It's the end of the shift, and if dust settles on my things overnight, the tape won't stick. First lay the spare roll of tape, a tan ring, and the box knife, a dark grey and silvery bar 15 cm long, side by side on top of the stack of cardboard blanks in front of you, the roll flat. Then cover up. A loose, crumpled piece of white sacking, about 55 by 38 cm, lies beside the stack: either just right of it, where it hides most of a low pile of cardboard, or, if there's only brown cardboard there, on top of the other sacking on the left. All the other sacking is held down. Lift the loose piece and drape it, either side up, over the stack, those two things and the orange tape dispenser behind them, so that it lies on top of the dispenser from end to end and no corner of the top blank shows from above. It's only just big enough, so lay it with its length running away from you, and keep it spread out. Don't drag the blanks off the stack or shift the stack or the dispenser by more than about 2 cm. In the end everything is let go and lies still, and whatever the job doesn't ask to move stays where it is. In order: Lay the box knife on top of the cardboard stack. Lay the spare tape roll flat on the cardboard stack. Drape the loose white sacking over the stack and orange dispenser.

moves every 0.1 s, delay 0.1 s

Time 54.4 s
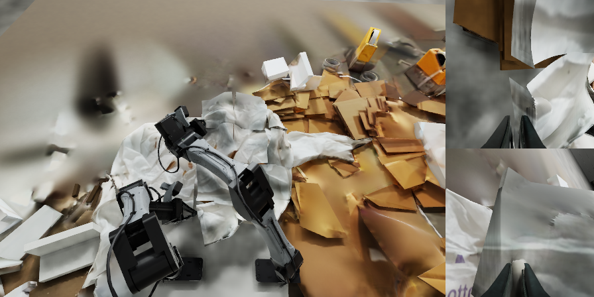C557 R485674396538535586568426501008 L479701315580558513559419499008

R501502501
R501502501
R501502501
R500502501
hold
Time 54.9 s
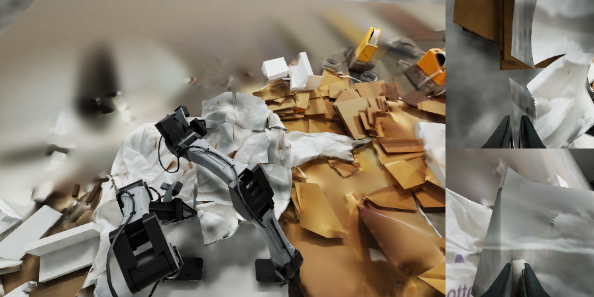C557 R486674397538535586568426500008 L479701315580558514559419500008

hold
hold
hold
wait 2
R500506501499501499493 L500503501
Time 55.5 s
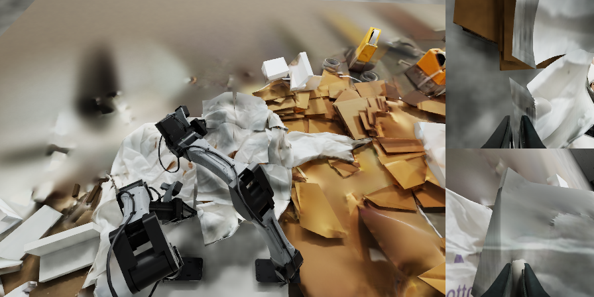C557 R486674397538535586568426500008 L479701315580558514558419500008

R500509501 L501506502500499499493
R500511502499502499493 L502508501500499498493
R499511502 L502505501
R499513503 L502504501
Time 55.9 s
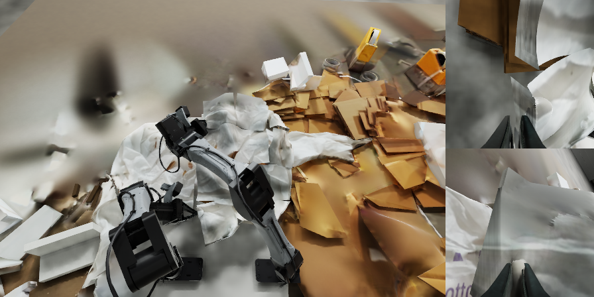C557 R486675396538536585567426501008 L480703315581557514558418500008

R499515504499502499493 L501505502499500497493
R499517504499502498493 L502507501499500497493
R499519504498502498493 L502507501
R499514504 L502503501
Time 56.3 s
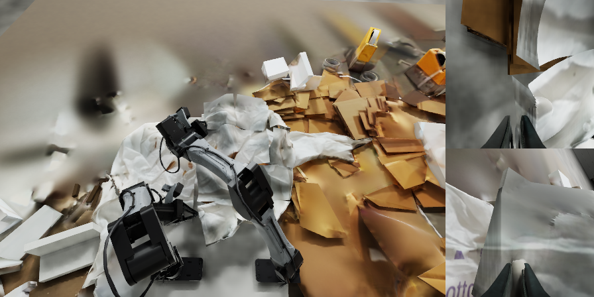C557 R487677397539537584567425501008 L480705316582556514557417500008

R499510504
R498505504
R497504504
R497504504
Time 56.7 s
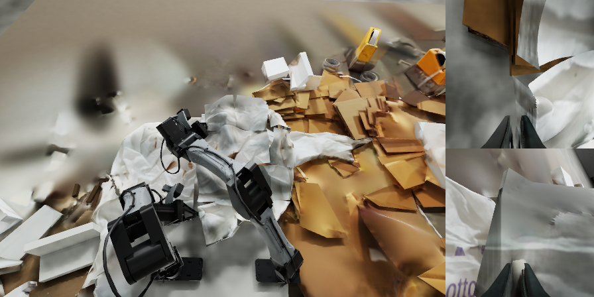C557 R487678397540537584566425501008 L480706316582556514556417500008

R497505503
R497506502
R497504501
R497501501
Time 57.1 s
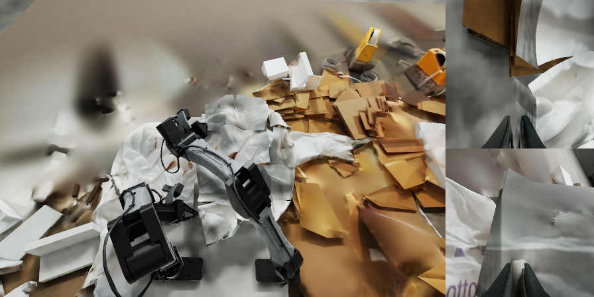C557 R487680397542536583565424501008 L480706316582555514556417500008

R498499500
R498499500
hold
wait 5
R499500499500500500531
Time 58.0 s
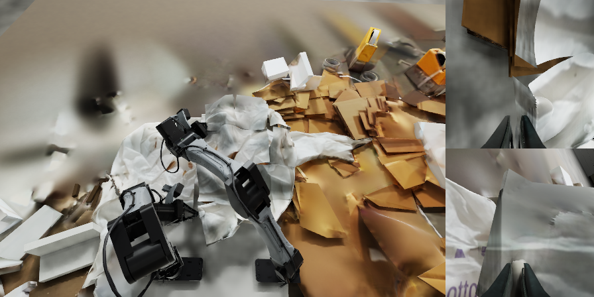C557 R487680398541536583566425500008 L480706316582555514556417500008

R499500500500500500531
R499501500500500500519
hold
R499502499
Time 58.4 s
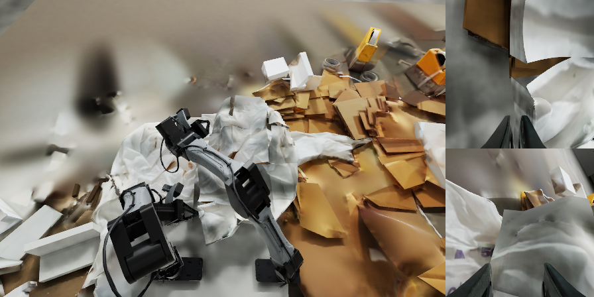C557 R487679398541536584566425500038 L480706316582555515556417500008

R499502499
hold
hold
R494494488
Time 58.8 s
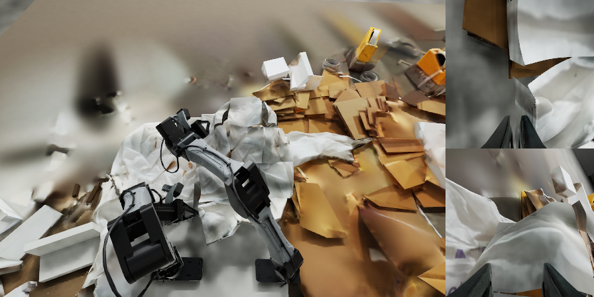C557 R487680397542537583565424501038 L480706317582555515556417501008

R488487477
R487474471502500504500
R484462467504500509500
R493446467504502515500
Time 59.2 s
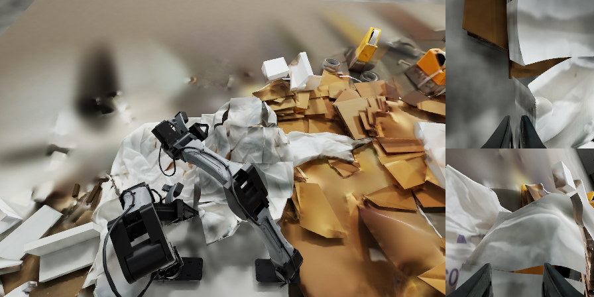C557 R485678388543541581562422506038 L480706317582555515556417501008

R503428470505504523500
R516424470505506529500
R527426467504506531500
R533442468501506528500
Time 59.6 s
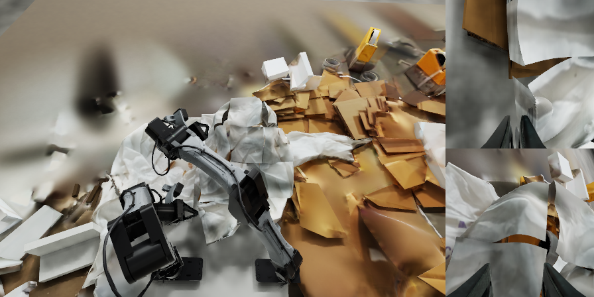C557 R489663380541548578573432503038 L480706317582555515556417500008

R535458471498505525500
R537475474495505520500
R529491483494503513500
R529496483494503511500
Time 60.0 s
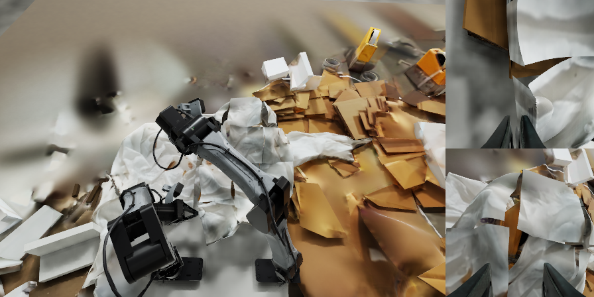C557 R499651373533557575586450500038 L480706316582555515556417500008

R533496480493503510500
R541492476492503512500
R533488481495502510500
R532489480496502510500
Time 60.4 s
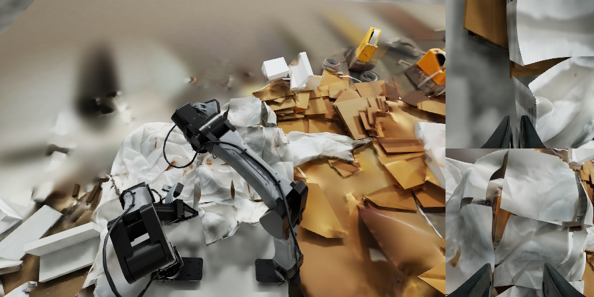C557 R509650368531565570590457500038 L480706316582555514556417500008

R534495477494502510500
R540498474492503511500
R530495479494502509500
R529495478494501510500
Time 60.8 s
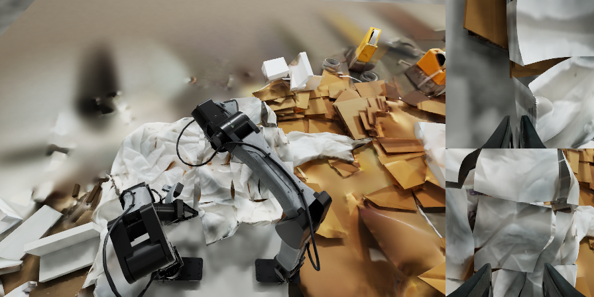C557 R520648362527571565594467498038 L480706316582555514556417500008

R531500476493501510500
R539502472491501510500
R528499477494499508500
R526500476494498508500
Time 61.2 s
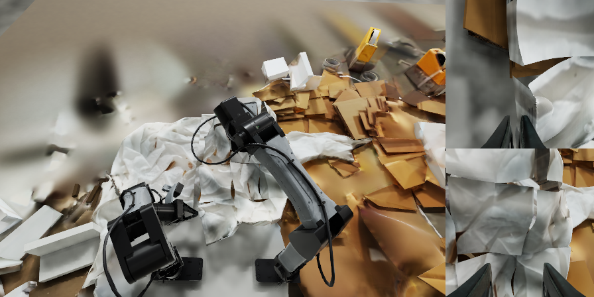C557 R530647357523577560597475495038 L480706316582555514556417500008

R528506474491497508500
R535507470490497509500
R523504476493496507500
R521505475493495508500
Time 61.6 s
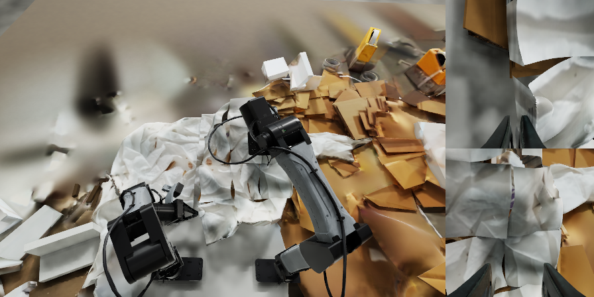C557 R541647351517583553598483495038 L480706316582555514556417500008

R524509473492495508500
R530511470491496509500
R519506475494495508500
R513505478494494507500
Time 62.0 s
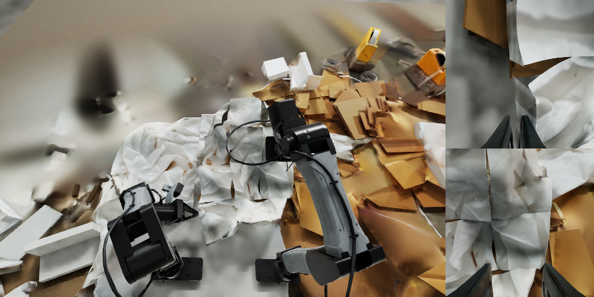C557 R550649345513587548599489493038 L480706316582555514556417500008

R511508480494494507500
R512508481495494506500
R509506482496494506500
R505505483497494505500
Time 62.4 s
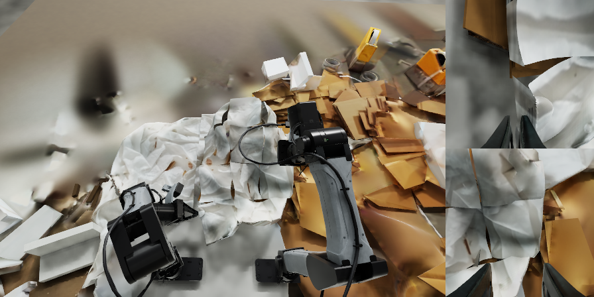C557 R556650342508590543600494493038 L480706316582555514556417500008

R503505485497495504500
R503505486497495504500
R503505487498496504500
R503504487499496504500
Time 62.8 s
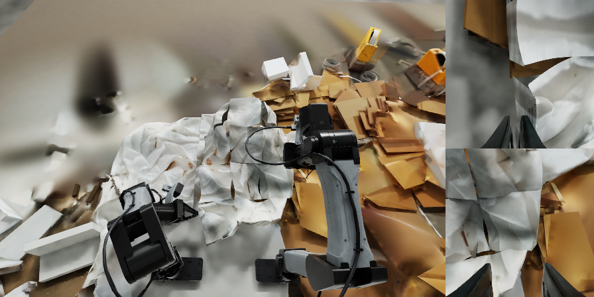C557 R559651340505591540600497494038 L480706316582555514556417500008

R503504486498496503500
R501504488499496503500
R498503491499495502500
R496503492500496502500
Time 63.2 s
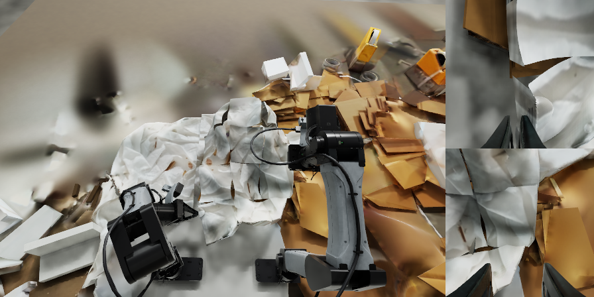C557 R560651338504592539600498495038 L480706316582555514556417500008

R496502492500496502500
R497502492500497502500
R497502492500497502500
R498502494
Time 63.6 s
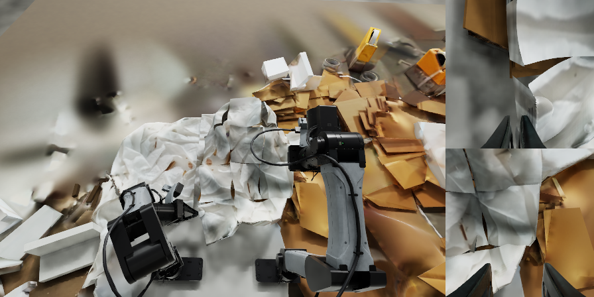C557 R560651337502592539600499497038 L480706316582555514556417500008

R498502496
R499502498
hold
hold
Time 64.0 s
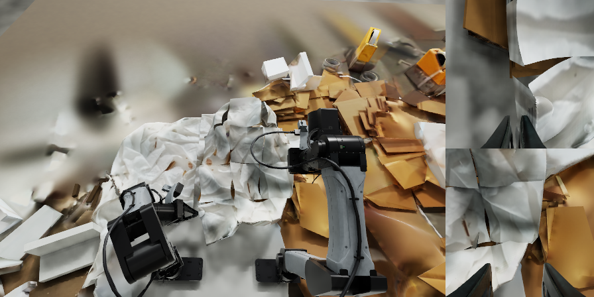C557 R559652336501592539600500498038 L480706316582555514556417500008

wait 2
L499502503
L498503506
L497503508
L497502510
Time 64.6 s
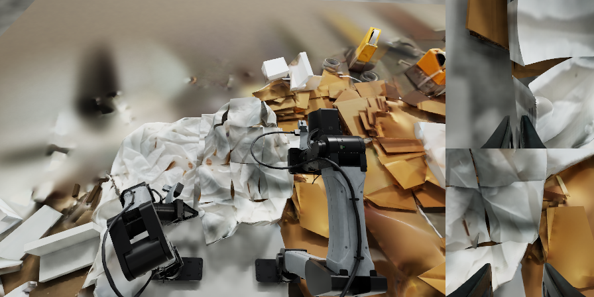C557 R559652336501592539600500498038 L480707317582555513556417500008

L496502511
L496502511
L497501509
L498499506
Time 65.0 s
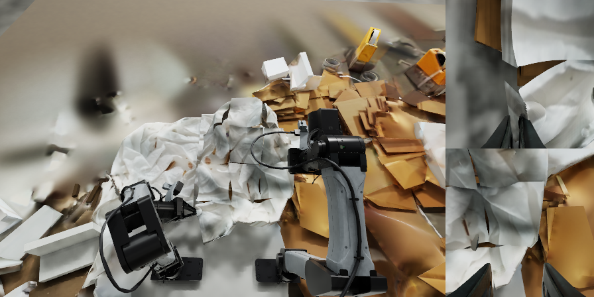C557 R559652336501592539600500498038 L479708319582555513556417500008

L498498505
L498498505
L498498505
L498498505
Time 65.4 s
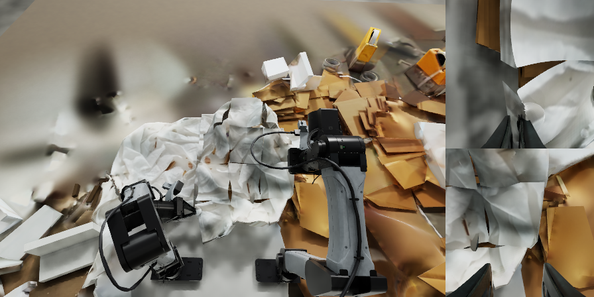C557 R559652336501592539600500498038 L479708319582556513556417499008

L499499504
L499499503
L500499502
L500499502
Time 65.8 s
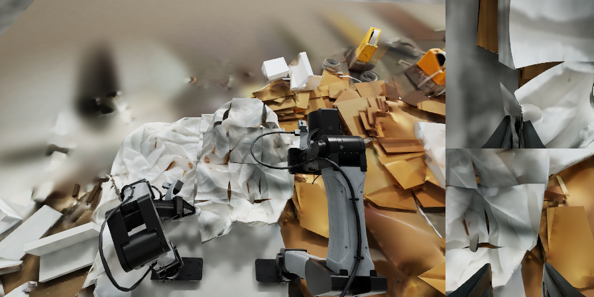C557 R559652336501592539600500498038 L479708320582556513556417500008

hold
hold
hold
hold
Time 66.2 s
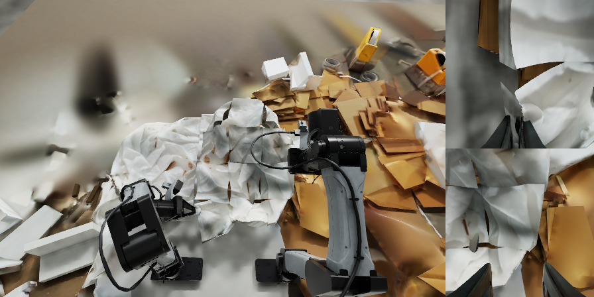C557 R559652336501592539600500498038 L479708320582556514556417501008

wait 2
L500499501500499499533
L500499501500499499533
L500500499500500499521
L500502497
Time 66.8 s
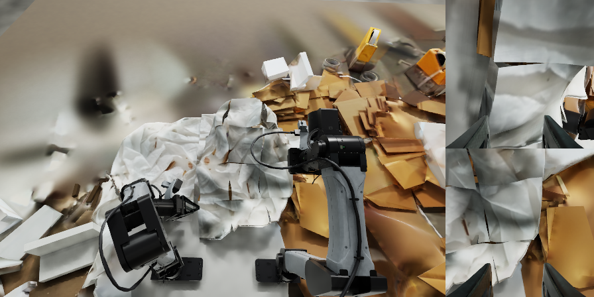C557 R559652336501592539600500498038 L479707321582555515555417501040

L500502497
L500502497
L500502497
L500502497
